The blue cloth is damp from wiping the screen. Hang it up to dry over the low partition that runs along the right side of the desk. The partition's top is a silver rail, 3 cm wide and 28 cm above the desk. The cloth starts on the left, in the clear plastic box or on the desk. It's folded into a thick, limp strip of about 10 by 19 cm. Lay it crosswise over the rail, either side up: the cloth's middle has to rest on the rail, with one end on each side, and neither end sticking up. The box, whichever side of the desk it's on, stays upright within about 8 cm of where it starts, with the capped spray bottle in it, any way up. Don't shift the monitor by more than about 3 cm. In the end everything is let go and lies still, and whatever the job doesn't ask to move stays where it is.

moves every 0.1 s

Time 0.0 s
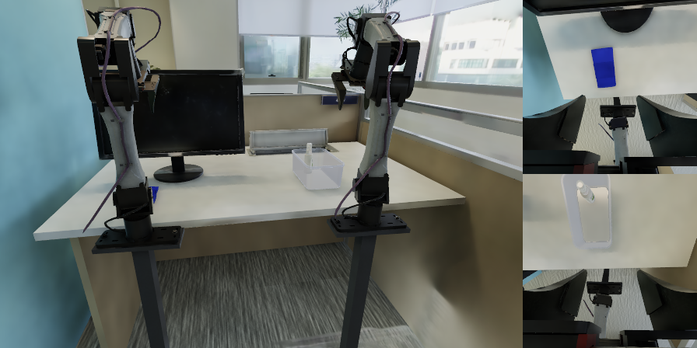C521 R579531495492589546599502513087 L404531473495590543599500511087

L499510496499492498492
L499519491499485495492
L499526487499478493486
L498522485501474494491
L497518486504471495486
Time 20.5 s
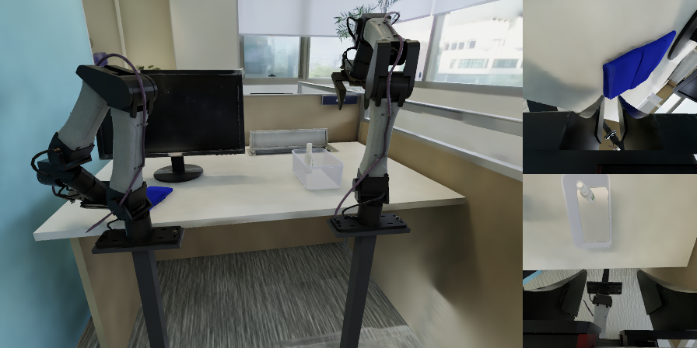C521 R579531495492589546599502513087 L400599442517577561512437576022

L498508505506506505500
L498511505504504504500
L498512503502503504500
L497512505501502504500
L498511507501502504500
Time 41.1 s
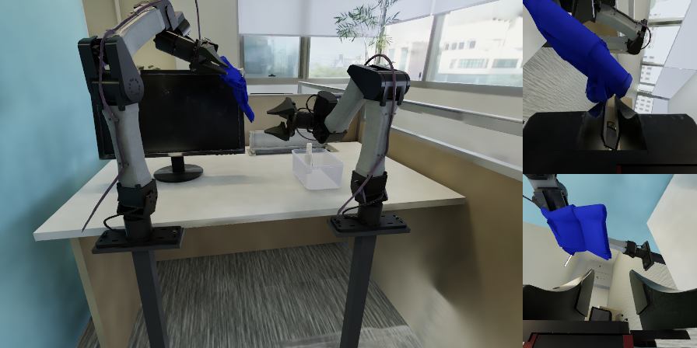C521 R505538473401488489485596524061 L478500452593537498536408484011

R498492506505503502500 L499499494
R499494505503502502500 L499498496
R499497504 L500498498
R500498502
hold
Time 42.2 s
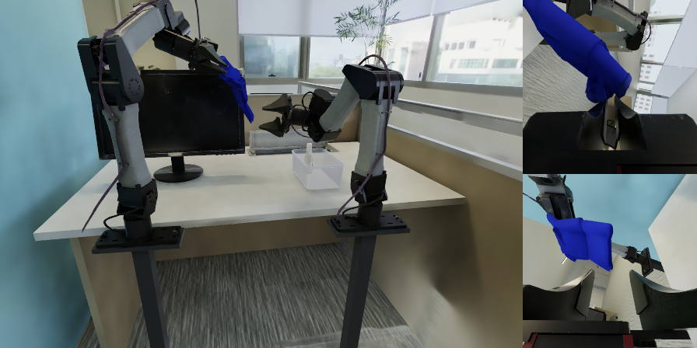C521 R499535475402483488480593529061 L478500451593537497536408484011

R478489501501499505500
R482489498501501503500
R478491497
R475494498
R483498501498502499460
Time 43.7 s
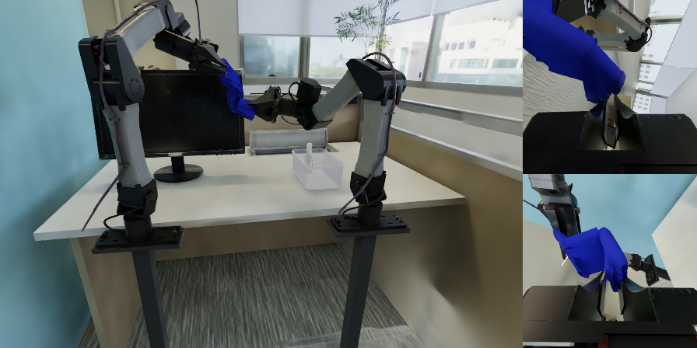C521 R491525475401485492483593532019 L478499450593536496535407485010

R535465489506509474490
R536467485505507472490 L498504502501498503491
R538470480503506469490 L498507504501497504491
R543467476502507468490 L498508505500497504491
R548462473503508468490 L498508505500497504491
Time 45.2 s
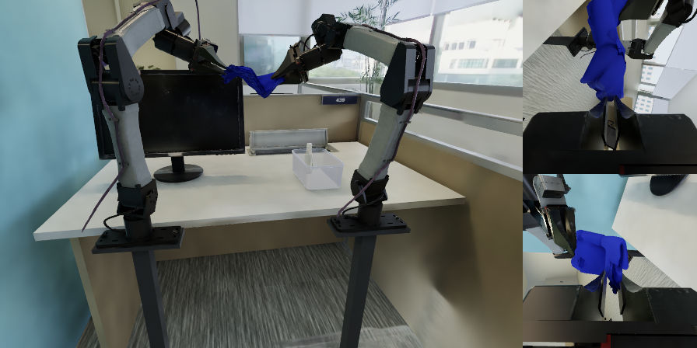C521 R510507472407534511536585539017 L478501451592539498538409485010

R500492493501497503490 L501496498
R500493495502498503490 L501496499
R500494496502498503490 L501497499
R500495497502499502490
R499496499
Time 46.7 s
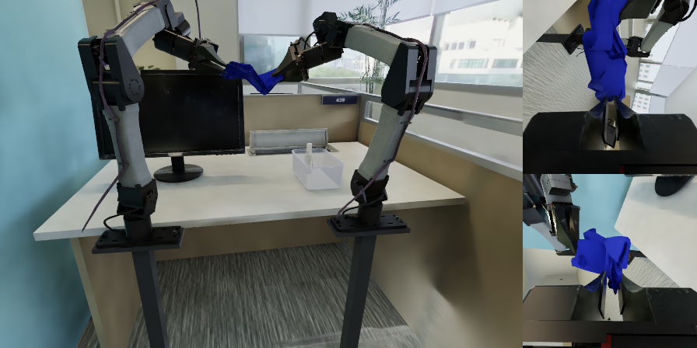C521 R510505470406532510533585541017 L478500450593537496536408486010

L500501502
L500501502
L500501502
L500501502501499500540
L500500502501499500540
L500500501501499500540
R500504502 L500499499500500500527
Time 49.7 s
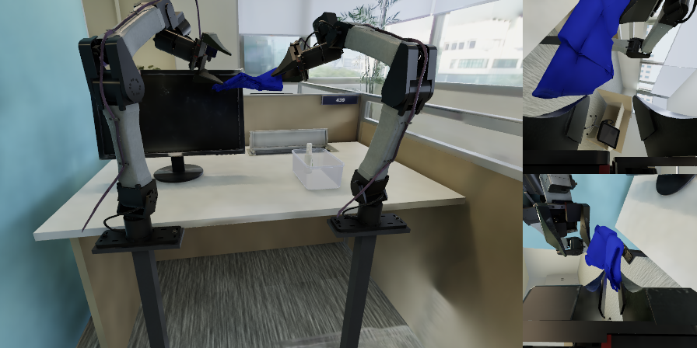C521 R510505470406531509532585541017 L478500451593537497536408484075

L485501495502493503507
L481501492503491504500
L484501491503492504500
L486504489503493505507
L487507491502494506507
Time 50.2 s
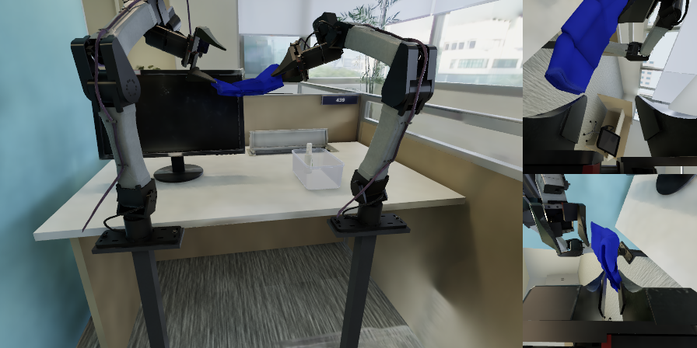C521 R510505470406532509532585541017 L474498449593537504537408485084

L486509494501493506505
L486509494502493506500
L486509493502493507500
L486509492502494507500
L487509492501494507500
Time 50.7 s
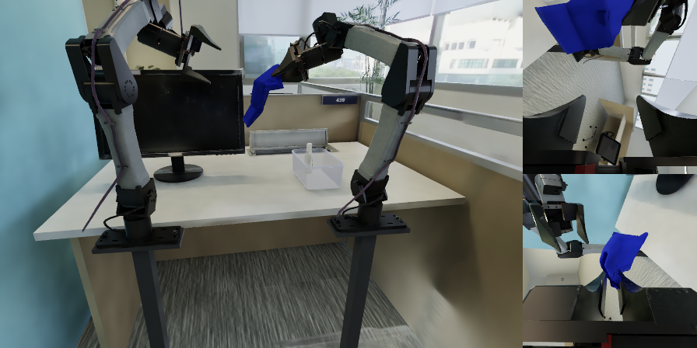C521 R510505470406532509533585540017 L471498449592539511540410485086

L490509492500496506500
L492509491499497505500
L494509492498498505500
L494510492497498505500
L494510492497498505500
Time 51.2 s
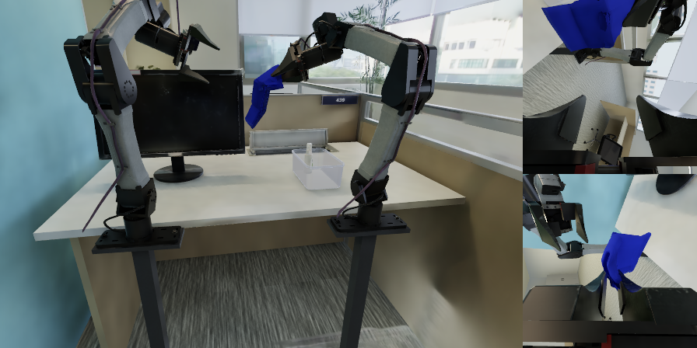C521 R510505470406532509533585540017 L470498449591539513541410484086

L494510492497498505500
L495507492497498504500
L496505493497499503500
L498504494496500502500
L498504495495500501500
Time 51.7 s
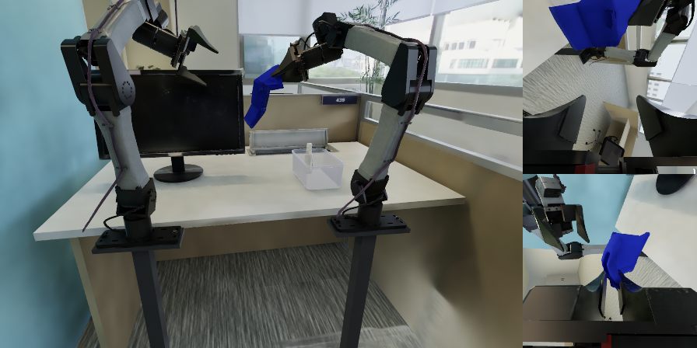C521 R510505470406532509533585540017 L468500448589542516545412483086

L499503495495500501500
L499502495495500501500
L500501494495500500500
L500500494495501500500
L500500494495501500500
L500500494495501500500
L500500494495501500500
L500500494495501500500
L500500494495500500500
L500500494495500500500
L500500494495500500500
L500500494495500500500
L500500494495500500500
L500500494495500500500
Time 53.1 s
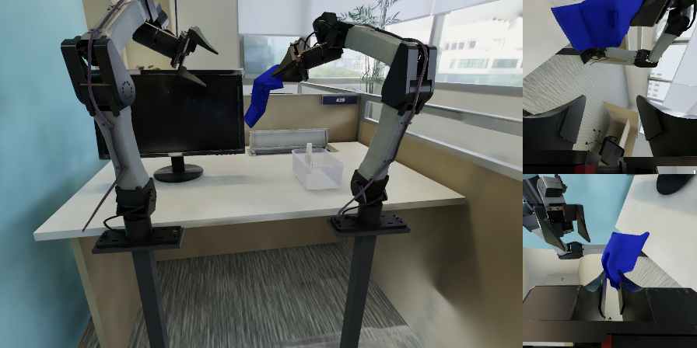C521 R510505470405531509532585541017 L468500448589543516545412484087

L499501494495500500500
L499502494495500500500
L500502494495500500500
R513504507500506495490 L500502494495500500500
R526508513499513491490 L499502494495500500500
R537512519497518486490 L499502494495500500500
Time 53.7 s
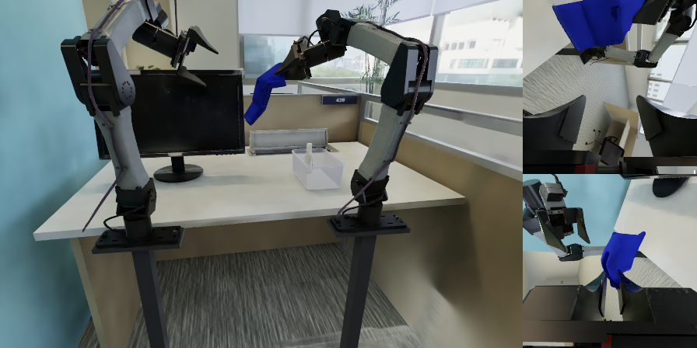C521 R513504472407533514536585539017 L468500448589543516545412484087

R542520521496521482490 L499502494495500500500
R544524520495522480490 L500502494495500500500
R545528520494522479490 L500502494495500500500
R546529520493523478490 L499502494495500500500
R547527520493523478490 L499502494496500500500
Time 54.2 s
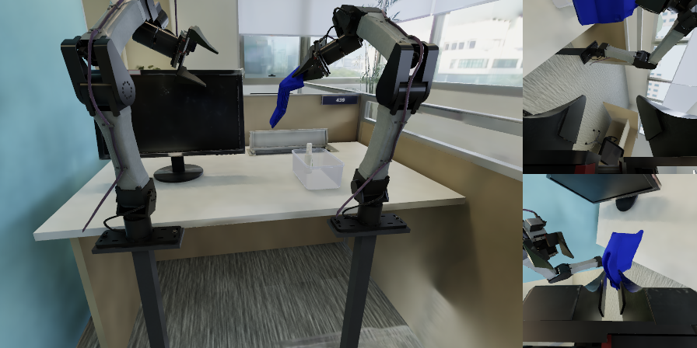C521 R528507480421549537559578523017 L468500448589543516545412484087

R548525517496520476490 L499503494496500500500
R548523515498517475490 L500503494496500500500
R547521513502512472490 L499502494496500500500
R546520511504509471490 L499500494497500500500
R547518510506506469490 L499500493
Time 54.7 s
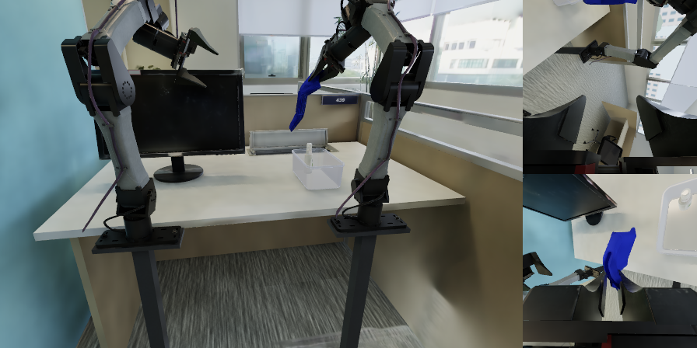C521 R543509486443563552579560513017 L468500448589543515545412485087

R549517509506505468490 L499500493
R550515509507505468490 L500500493
R551514509507505467490 L500500494497500500500
R552513508507505467490 L500501495497500501500
R553509508508505467490 L500502496496501501500
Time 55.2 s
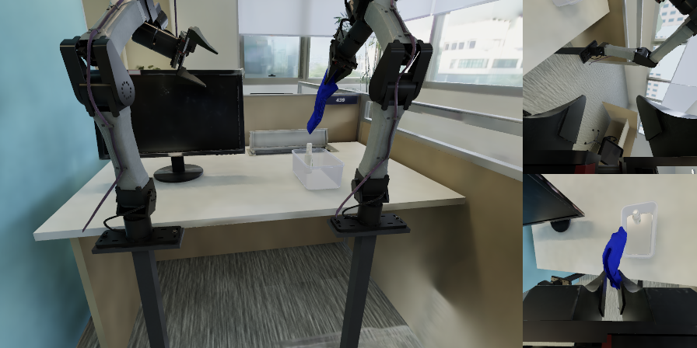C521 R557511490467571562594531515017 L468500448589543516545412485087

R554507508508505467490 L500502496496500501500
R555504507508505467490 L500502496496500501500
R556501506506504466490 L500502496496500501500
R558499506504503465490 L500502496496500501500
R560497505502503464490 L499501496496500501500
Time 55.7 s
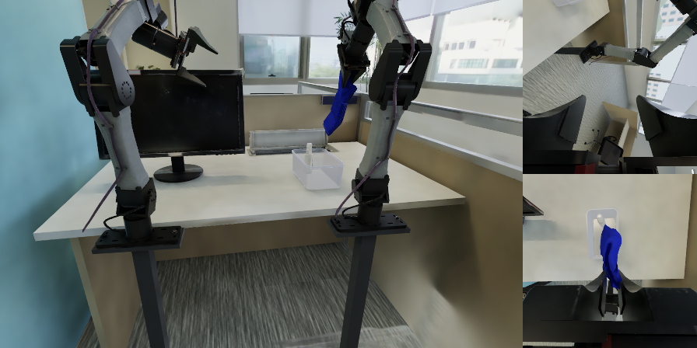C521 R572512493492573568599498513017 L468500448589543516545412485087

R561495505500503464490 L499502497496500501500
R561496505498502464490 L499502497496500501500
R561498504496502464490 L499502497496500501500
R561496502496502464490 L499503497496500501500
R561494502496502464490 L499503496496500501500
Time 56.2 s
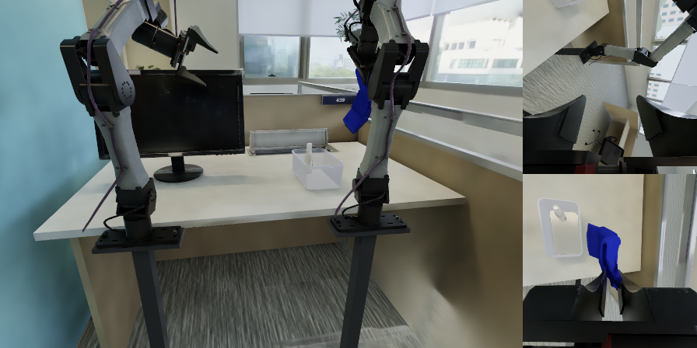C521 R590510495518571568593465513017 L468500448589542516545412484087

R561493502496503464490 L499503496495500501500
R561490500496504463490 L499503495495500500500
R561485498496507465490 L499503495496500501500
R561479494497510466490 L499503494496500501500
R548480493498509473490 L500503494496500500500
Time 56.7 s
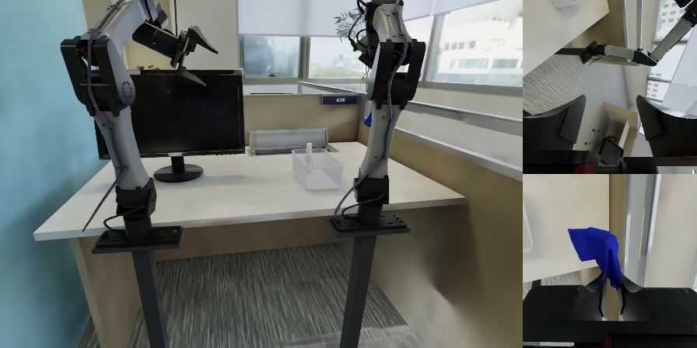C521 R609508496543565563577437512017 L468500448589542516545412484087

R547481491497511474490 L499503494496500500500
R549480489496512473490 L499503494496500501500
R543483489496511477490 L500503494496500500500
R545481488495512475490 L500503494496500500500
R547478487495513474490 L500503495496500500500
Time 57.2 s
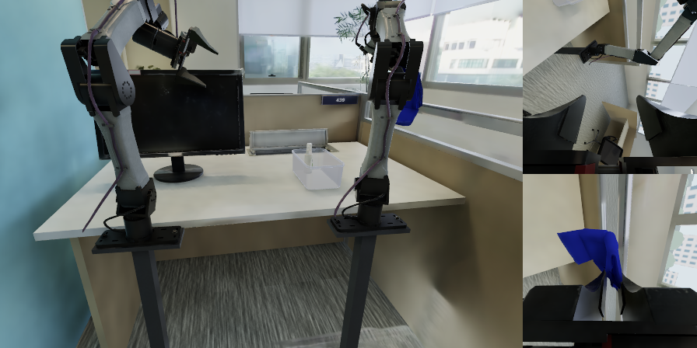C521 R622504496561555557562422509017 L468500448589543515545412485087

R540482487496512477490 L499501494497500500500
R541479486495514476490 L499500494
R543476485495514474490 L500500494
R550472482496517472490 L500500494
R553472480496519472490 L500500494
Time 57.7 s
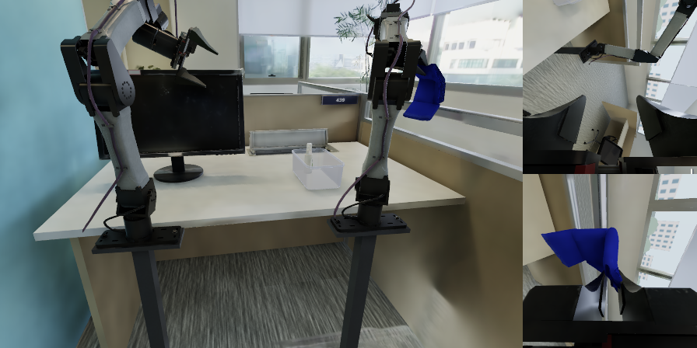C521 R637501495578542546544410508017 L468500448589543516545412485087

R541472481497516477490 L499500495497500500500
R538470481498517478490 L500501496497500500500
R536473482498517481490 L500501496496500500500
R536480482497518483490 L500501497496500500500
R529488486496515487490 L500501496496500500500
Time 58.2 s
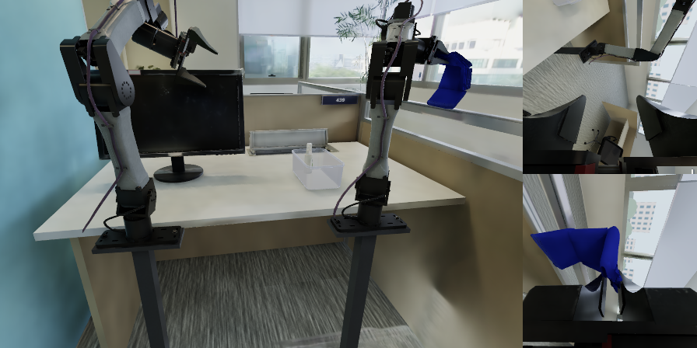C521 R650492491591524535525403502017 L468500448589543516545412485087

R524493489496514489490 L500501496497500500500
R522495489496513490490 L500501496496500500500
R521496488496513491490 L500501496497500500500
R519497488496513492490 L500501496497500500500
R516498490496512493490 L500501496497500500500
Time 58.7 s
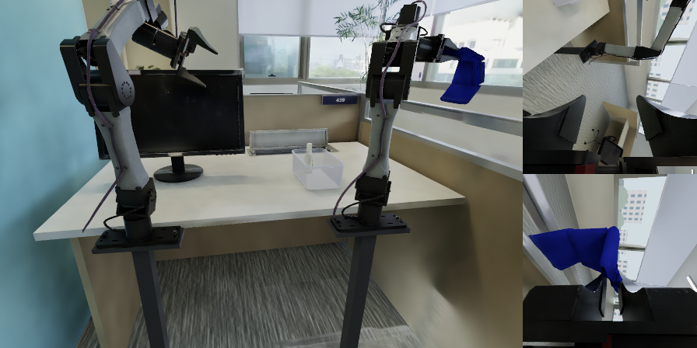C521 R656489489595516527517401500017 L468500448589543516545412485087

R514500490496511493490 L500501497497500501500
R514501490495511494490 L500501497497500501500
R514501489495511495490 L499501497497500500500
R512501489496511495490 L499501497497500501500
R509502490496510496490 L499501497497500501500
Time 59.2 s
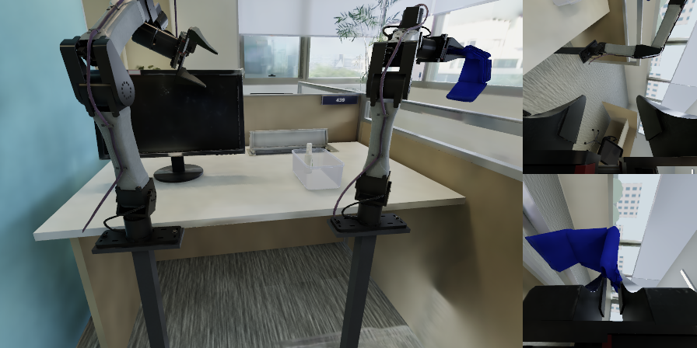C521 R660488489597512523512401501017 L468500448589543516545412485087

R506502490497508497490 L500501496496500500500
R505505491496508498490 L499501497496500500500
R505506491496508499490 L499501496497500500500
R505507492496507499490 L500501496497500500500
R504506493496506499490 L500501496497500500500
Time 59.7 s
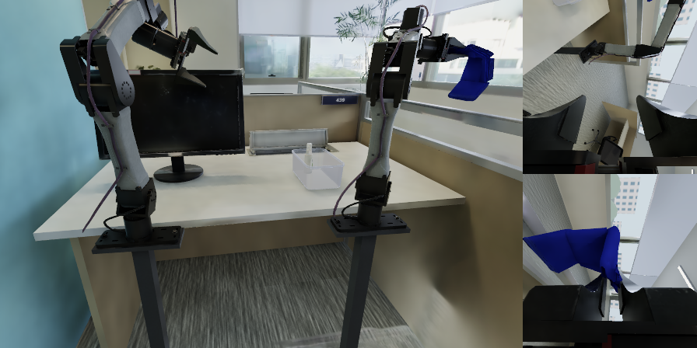C521 R661488488598510519510401501017 L468500448589543516545412485087

R502505495497505500490 L500501496496500500500
R501501497499503500490 L500501496497500500500
L500501496497500500500
R499498499 L500501496497500500500
R499498500 L500501496497500500500
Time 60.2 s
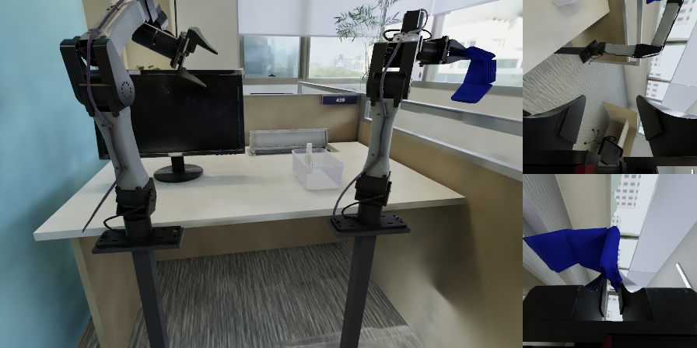C521 R662490487598511515510401503017 L468500448589543516545412485087

R499498500 L500501496497500501500
R499498500 L500501496497500501500
R499498500 L499501496497500500500
R499498500 L499501497496500501500
R499498500 L499501497496500501500
R499498500 L500501496496500501500
R499498500 L499502496496500501500
R499498500 L499503495496500501500
R499498500 L499503495496500501500
R499498500 L499503495496500501500
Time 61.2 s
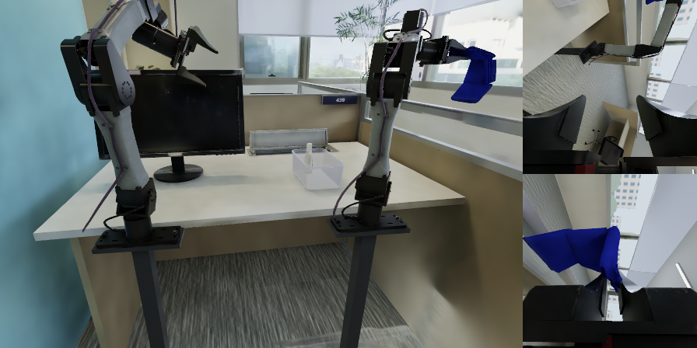C521 R662489487598510515510401503017 L468500448589543516545412484087

L499503495496500501500
L499502495496500500500
L499502495496500500500
L499502494496500500500
L500502494496500500500
R515501502 L500502494496500500500
R529501505500498500490 L500502494496500500500
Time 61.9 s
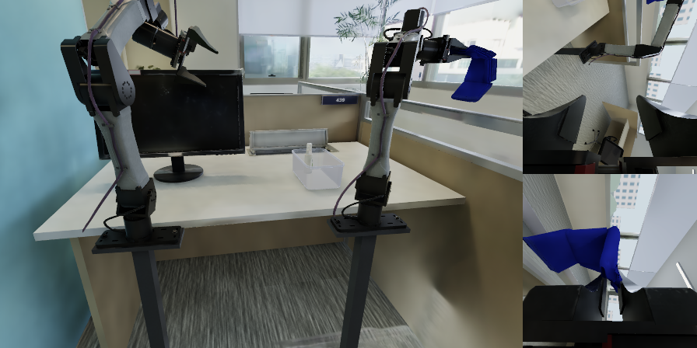C521 R663488486598510515510400502017 L468500448589543516545412484087

R542503509 L500502495496500500500
R535507513498496500490 L500502494496500500500
R536508518498494500490 L500502494496500500500
R538505518499493499490 L500502495496500500500
R545502517501494498490 L499501494497500500500
